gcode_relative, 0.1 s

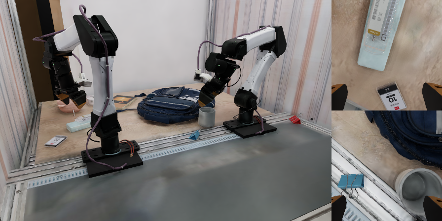R 39 -110 134, 39 32 -87, 63 -78 0, 79. L 251 401 127, 13 -12 -98, -84 -54 -4, 76. Camera -761 425 457, 85 -38 -36, -41 -91 0

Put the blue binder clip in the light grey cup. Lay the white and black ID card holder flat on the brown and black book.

T1 G91 G1 X-13.4 Y11.3 Z-8.0 A2.0 B-1.4 C1.7 S78.0
T2 G91 G1 X-14.6 Y19.9 Z-4.4 A-0.3 B-0.5 C5.4 S77.6
